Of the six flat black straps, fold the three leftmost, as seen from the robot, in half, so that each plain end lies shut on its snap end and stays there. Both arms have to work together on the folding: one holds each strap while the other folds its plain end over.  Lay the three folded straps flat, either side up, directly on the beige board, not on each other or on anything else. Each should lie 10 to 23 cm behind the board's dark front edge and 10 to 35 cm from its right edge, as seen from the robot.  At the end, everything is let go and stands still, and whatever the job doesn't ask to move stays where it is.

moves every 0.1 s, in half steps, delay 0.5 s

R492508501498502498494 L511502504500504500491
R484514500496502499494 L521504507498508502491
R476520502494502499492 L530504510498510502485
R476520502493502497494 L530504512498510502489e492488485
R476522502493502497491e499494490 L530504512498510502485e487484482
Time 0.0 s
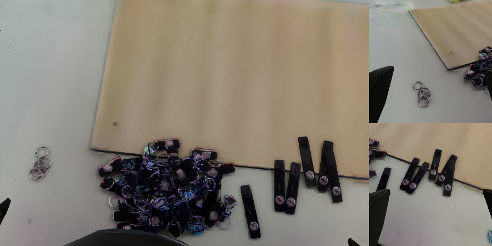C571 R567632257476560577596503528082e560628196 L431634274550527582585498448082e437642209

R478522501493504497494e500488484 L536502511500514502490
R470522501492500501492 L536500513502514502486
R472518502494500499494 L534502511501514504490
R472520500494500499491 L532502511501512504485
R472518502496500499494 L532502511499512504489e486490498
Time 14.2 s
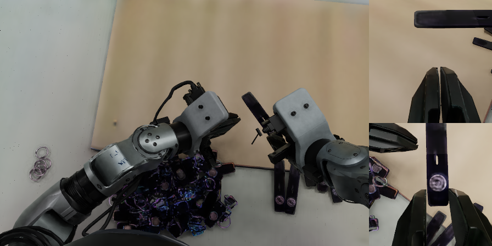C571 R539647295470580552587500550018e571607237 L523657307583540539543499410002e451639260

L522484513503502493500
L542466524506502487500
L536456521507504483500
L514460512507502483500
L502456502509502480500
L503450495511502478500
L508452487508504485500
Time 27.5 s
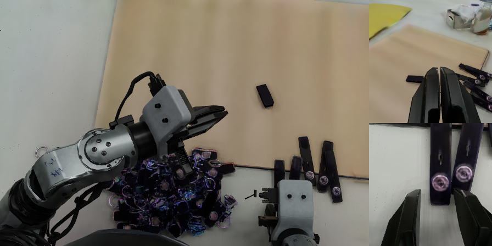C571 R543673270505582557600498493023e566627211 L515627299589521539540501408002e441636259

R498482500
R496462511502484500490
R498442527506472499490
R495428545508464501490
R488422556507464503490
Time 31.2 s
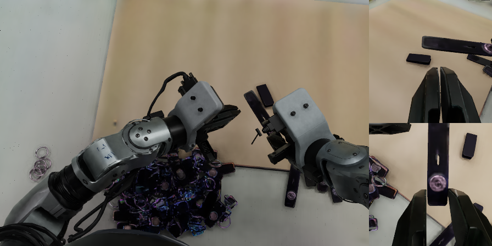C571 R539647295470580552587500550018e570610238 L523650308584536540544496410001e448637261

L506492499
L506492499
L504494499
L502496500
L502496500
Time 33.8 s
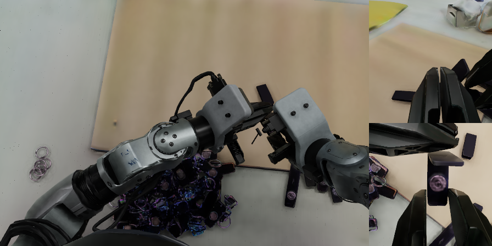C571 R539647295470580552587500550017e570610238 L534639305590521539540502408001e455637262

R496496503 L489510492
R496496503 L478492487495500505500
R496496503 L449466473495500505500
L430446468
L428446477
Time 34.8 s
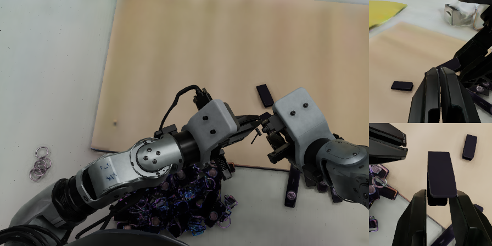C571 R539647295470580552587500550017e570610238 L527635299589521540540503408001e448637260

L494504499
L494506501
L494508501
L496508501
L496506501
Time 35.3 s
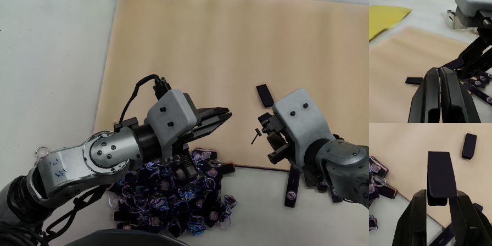C571 R539647295470580552587500550017e570610238 L516627298589521540540502408001e440634260

L498504502
hold
hold
hold
hold
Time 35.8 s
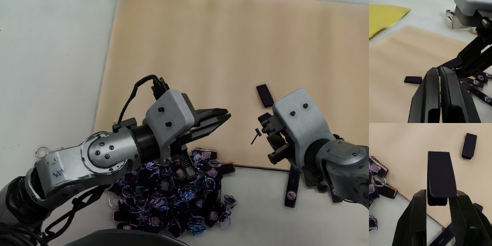C571 R539647295470580552587500550017e570610238 L516627298590521539540501408001e440634260

R503502504e500500500
R504504516501506504490e497504505
R511510531499512508490e492508511
R517518546500518510490e487512520
R525528557499522508490e484514525
R532538562497526507490e480514529
R538546561497526505490e475514532
R541554558494526501490e473514534
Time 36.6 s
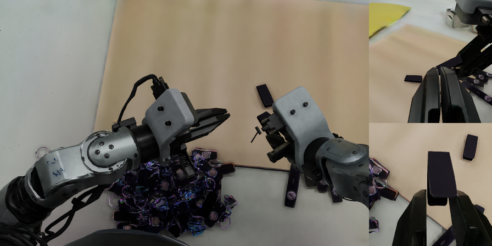C571 R538648297469579552588503548017e569611240 L516628298589521539540501408001e439634260

R544560552493524495490e469512535
R545562546493522491490e467508535
R546562536492518487490e469506533
R545556528493514483490e468504529
R541548520493510481490e470504527
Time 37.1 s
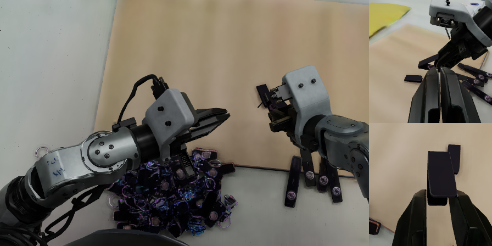C571 R542655308471579555594510534017e565614245 L516628298589522539540501408001e439634260

R536540513495506481490e475502522
R529528508495504483490e480500515
R523518505498502486490e487498510
R513506504499500492490e493498507
R509502503501498494490
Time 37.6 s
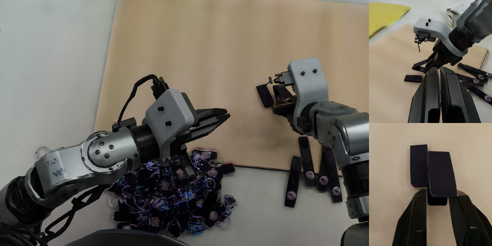C571 R548667316483583553598507520017e558616252 L516628298589522539540501408001e439634260

R506502501
R504502501
R504502499
R504502499
R504500499
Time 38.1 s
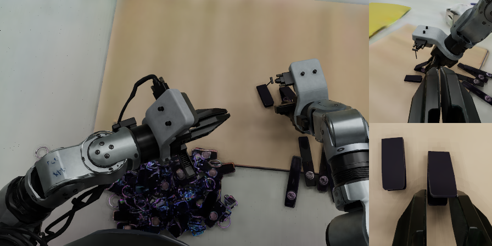C571 R552672317490585552599502517017e554616255 L516628298589522539540501408001e439634260

R504502499
R504502497
R504502497
R502500498498500500514
R502500498498502500511
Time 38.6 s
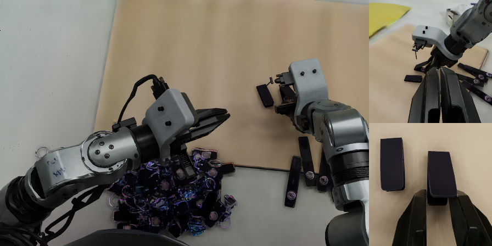C571 R552672318490585552598500517017e554616255 L516628298589522539540501408001e439634260

R504500497498502500508
R499496504
R497496505
R499496504
R497486496
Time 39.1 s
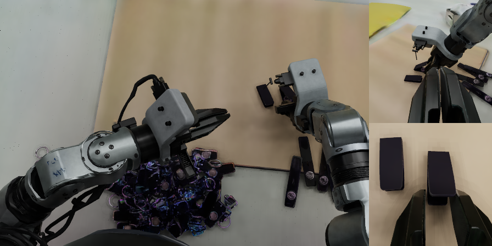C571 R552672317491585552598499518023e554616255 L516628298589522539540501408001e439634260

R500474488
R494460458507498503500
R486454433509498505500
R472442423515496506500
R463430429520494509500
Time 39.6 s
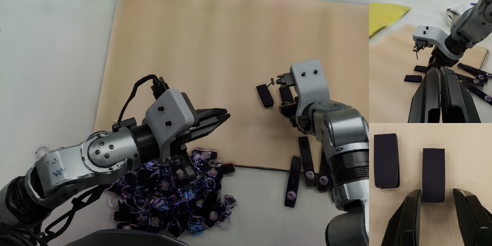C571 R553672317492586551599499517028e555616254 L516628298589522539540501408001e439634260

R469428428520496509506
R475428427519496507506
R477448457515496506500
R483470484509498505500
R492486503505500505500
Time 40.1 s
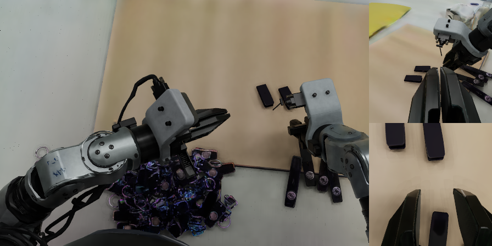C571 R554665305493583555599497516028e565617242 L516628298589522539540501408001e439634260

R498496500
hold
hold
hold
hold
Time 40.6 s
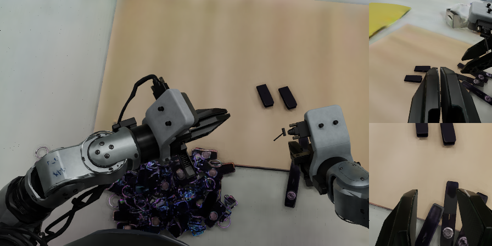C571 R551655294490577563598498518033e571617230 L516628298589522539540501408001e439634260

hold
R499508494498502500500e499504496
R496520484498508500500e496514488
R491538469498514500500e494528475
R487548453498520500500e488540461
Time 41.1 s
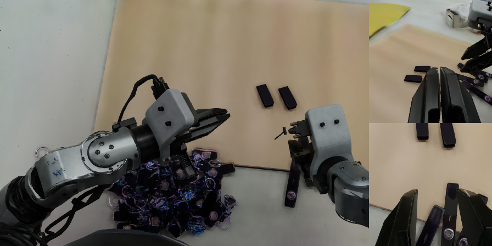C571 R551654294490577563598499518033e571617229 L516628298589522539540501408001e439634260

R487548441496526501500e484544450
R488542433496532501500e479542444
R493534426494536499500e479536440
R495526428494536499500e477530443
R497516438494530499500e481520452
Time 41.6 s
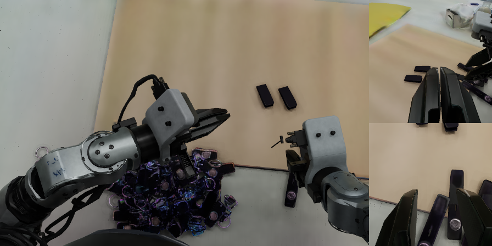C571 R550660290493579562599500511033e570620226 L516628298589522539540501408001e439634260

R498508458496520499500e485512468
R495502481498508500500e494506487
R493500493
R493502495
R493502495
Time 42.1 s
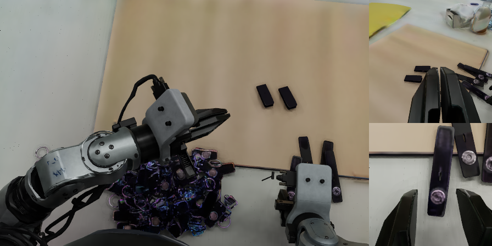C571 R549669273509582556599499485033e566628213 L516628298589522539540501408001e439634260

R493502495
R493504493
R493504495
R495502497
hold
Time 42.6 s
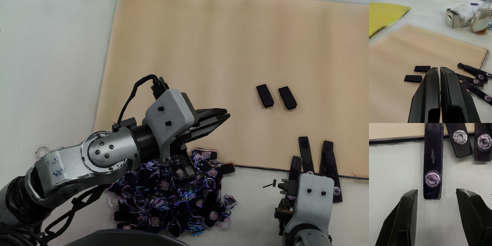C571 R549670270514582555598499478033e564629210 L516628298589521539540501408001e439634260

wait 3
R498504502
R501506504
R503508506500504498500
R505508505
R505508505
R507508505
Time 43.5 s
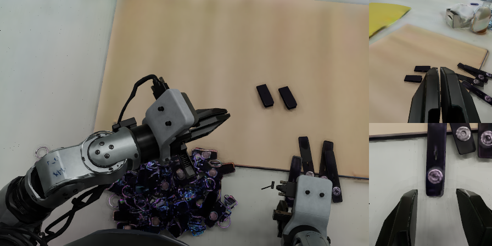C571 R548670270513583555598499479033e564629210 L516628298589521539540501408001e439634260

R505508505500504500500
R505508505
R505508505
R505506503
R505506503
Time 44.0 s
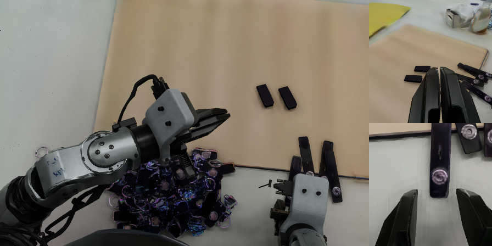C571 R548671270513583554598499478033e564630211 L516628298589521539540501408001e439634260

R505506503
R504508501
R504504501
R504502501
R504502499
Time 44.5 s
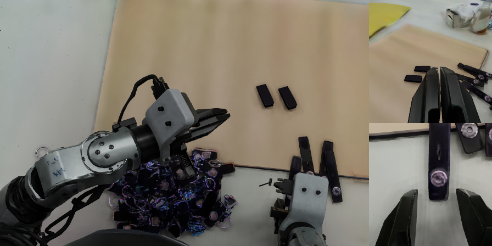C571 R548673271513583553597500477033e563631211 L516628298589521539540501408001e439634260

R504502499
hold
hold
hold
hold
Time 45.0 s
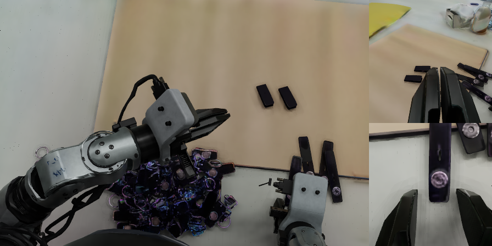C571 R548674271513583554597500477033e563631211 L516628298589521539540501408001e439634260

hold
R500500500500502498467
R500500500500502498467
R498500500500500500481
R498500498500498500483
R498500500500500500483
R500500498500500500483
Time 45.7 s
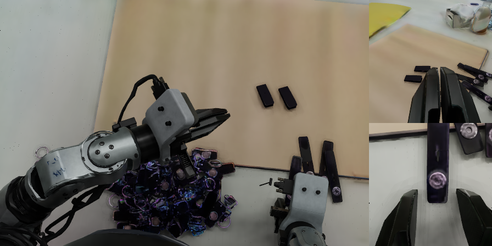C571 R548674271514583554597499476026e563631211 L516628298589521539540501408001e439634260

R498490500
R498480502
R494460511500484500490
R491444522504470501490
R484438531504462501490
R477440538503460504490
R474442544503460504490
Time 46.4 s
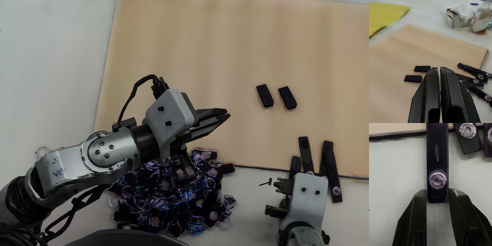C571 R548673271515583554597498476017e563631211 L516628298589521539540501408001e439634260

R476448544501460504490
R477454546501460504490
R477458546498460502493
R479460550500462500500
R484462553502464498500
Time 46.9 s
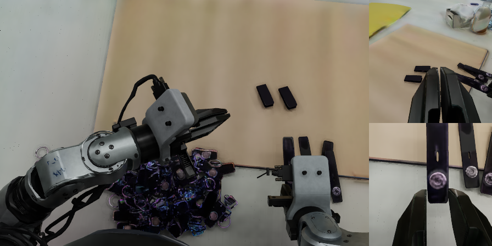C571 R546662278502582558600498500017e568624219 L516628298589521539540501408001e439634260

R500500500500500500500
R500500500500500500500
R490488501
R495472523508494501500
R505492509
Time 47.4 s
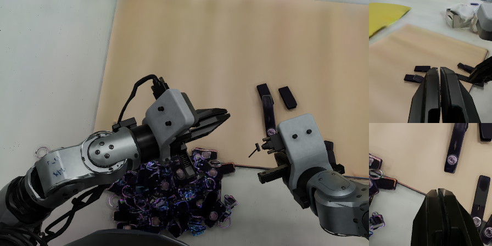C571 R540651289480580556595501533000e570618232 L516628298589521539540501408001e439634260

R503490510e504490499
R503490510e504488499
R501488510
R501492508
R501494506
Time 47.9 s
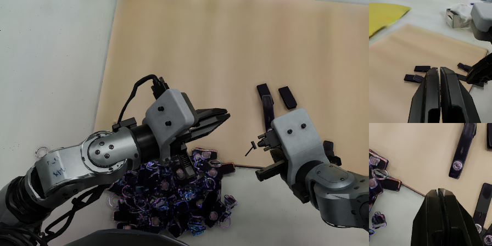C571 R538651289478581554593501537000e569618235 L516628298589521539540501408001e439634260

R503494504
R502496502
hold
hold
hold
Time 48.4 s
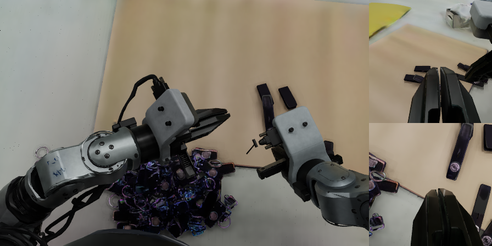C571 R539651290479581555593500536000e569617235 L516628298589521539540501408001e439634260

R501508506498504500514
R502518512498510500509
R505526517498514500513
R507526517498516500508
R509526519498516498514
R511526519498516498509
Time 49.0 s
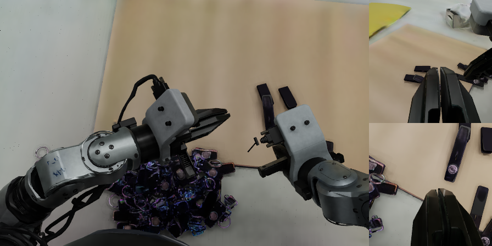C571 R539650291479580556594500535002e569617235 L516628298589521539540501408001e439634260

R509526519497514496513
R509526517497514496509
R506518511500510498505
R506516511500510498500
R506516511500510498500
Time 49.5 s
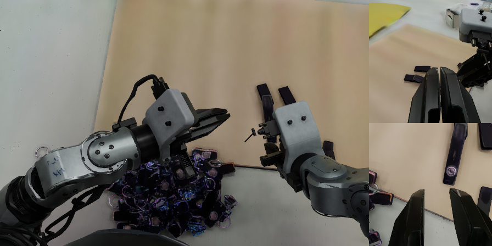C571 R539655294483581556596502526023e567620236 L516628298589521539540501408001e439634260

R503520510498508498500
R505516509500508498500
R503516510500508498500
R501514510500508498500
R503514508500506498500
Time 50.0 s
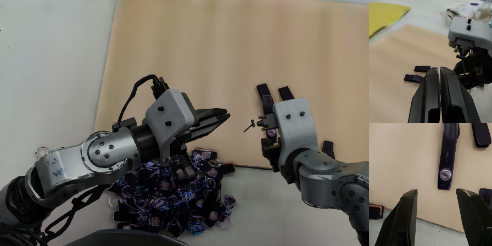C571 R540659296489582556599502517033e565622238 L516628298589521539540501408001e439634260

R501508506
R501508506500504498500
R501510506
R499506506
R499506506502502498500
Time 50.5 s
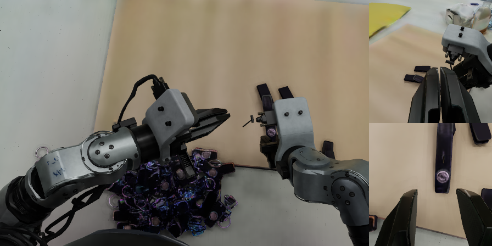C571 R541662298492582556599502511033e563624239 L516628298589521539540501408001e439634260

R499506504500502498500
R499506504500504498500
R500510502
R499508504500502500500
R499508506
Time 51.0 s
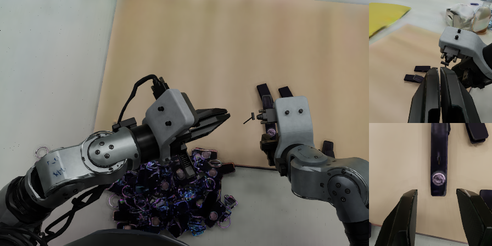C571 R542664299495582556600501508033e563625239 L516628298589521539540501408001e439634260

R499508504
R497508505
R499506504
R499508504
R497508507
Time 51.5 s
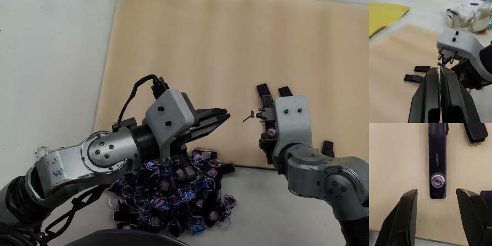C571 R542665300497583556600501505033e562626240 L516628298589521539540501408001e439634260

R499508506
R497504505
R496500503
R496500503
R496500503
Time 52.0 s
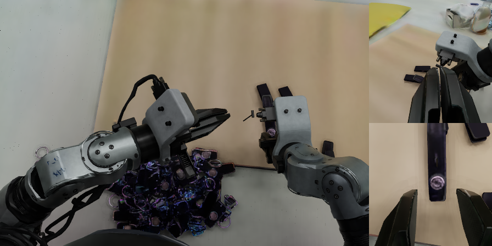C571 R542667300497583556600501505033e562626240 L516628298589521539540501408001e439634260

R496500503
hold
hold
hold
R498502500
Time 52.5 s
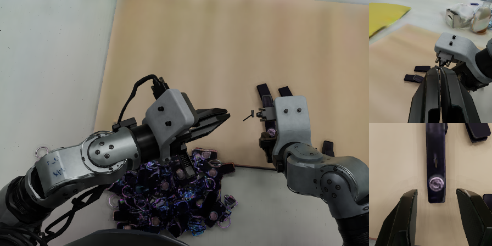C571 R542667301497583556600501505033e561626240 L516628298589521539540501408001e439634260

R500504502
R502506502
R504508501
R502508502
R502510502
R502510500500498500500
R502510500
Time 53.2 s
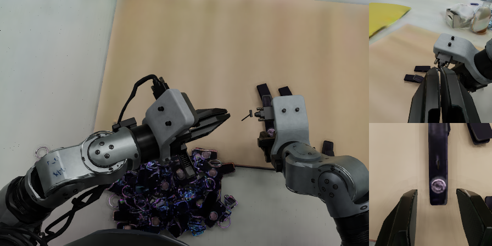C571 R542668301497582556600500505033e561626240 L516628298589521539540501408001e439634260

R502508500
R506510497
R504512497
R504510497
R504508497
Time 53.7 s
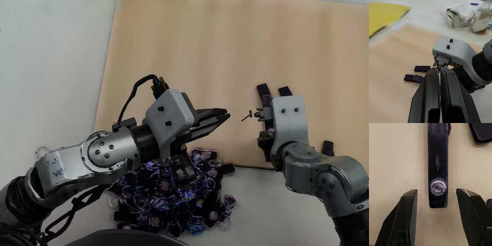C571 R542669302496582557600501506033e561626240 L516628298589521539540501408001e439634260

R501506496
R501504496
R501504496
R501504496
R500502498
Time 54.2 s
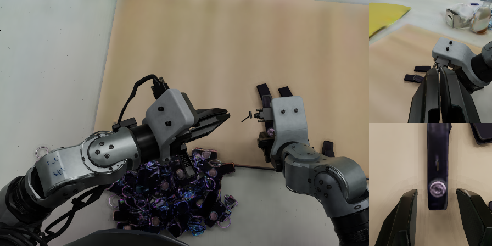C571 R542670302496582557600500507033e561626240 L516628298589521539540501408001e439634260

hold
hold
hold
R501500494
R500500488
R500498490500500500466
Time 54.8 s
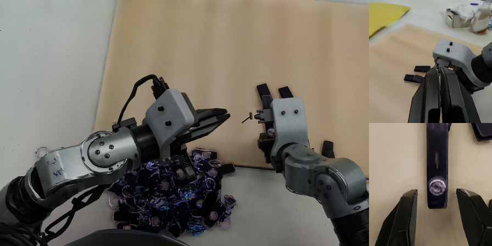C571 R543671302496582557600500506033e561627240 L516628298589521539540501408001e439634260

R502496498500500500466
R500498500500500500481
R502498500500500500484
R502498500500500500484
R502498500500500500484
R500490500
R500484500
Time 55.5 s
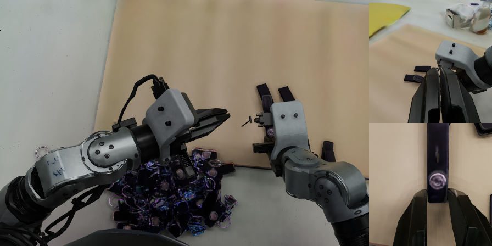C571 R543671300496582556600500507017e561627239 L516628298589521539540501408001e439634260

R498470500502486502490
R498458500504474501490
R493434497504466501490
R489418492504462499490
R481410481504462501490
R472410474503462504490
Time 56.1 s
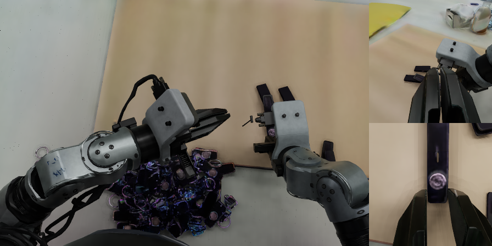C571 R543670300496583556600500507017e562626239 L516628298589521539540501408001e439634260

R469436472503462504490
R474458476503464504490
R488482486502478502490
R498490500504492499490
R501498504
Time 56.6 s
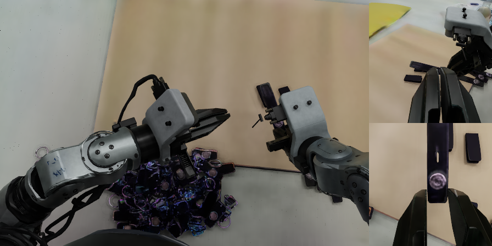C571 R543654299482580557595499532017e568616239 L516628298589521539540501408001e439634260

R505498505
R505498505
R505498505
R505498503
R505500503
